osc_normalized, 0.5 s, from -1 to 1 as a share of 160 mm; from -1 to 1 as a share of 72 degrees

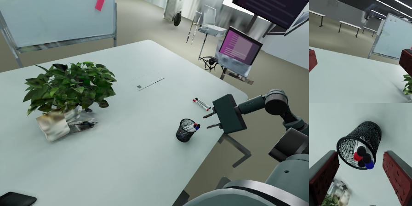R 401 -572 163, 43 21 -87, -89 26 -38, 42. L 593 426 356, 100 1 2, 0 -95 32, 86. Base. Head -37 49. Camera 247 -32 662, 51 -52 -69, -57 -80 18

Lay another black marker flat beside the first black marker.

[0.006, 0.044, -0.052, 0.004, 0.004, 0.007, 0.02, 0.000, 0.000, 0.000, 0.000, 0.000, 0.000, -1.00, 0.000, 0.000, 0.000, 0.000, 0.000]
